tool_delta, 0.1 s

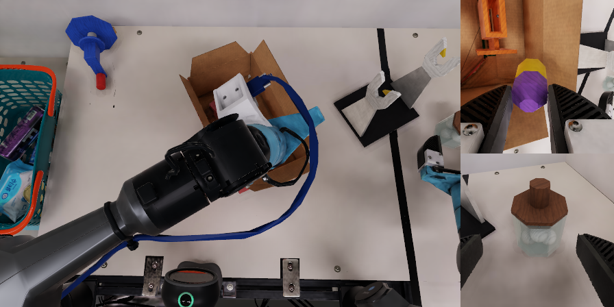R 464 633 187, 28 40 87, 95 -1 -31, 92. L 78 504 163, 34 87 35, 81 -46 35, 33. Camera 700, -1 96 27, 100 1 0

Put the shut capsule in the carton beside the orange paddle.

R497506503498501501501 L500500500500500500467
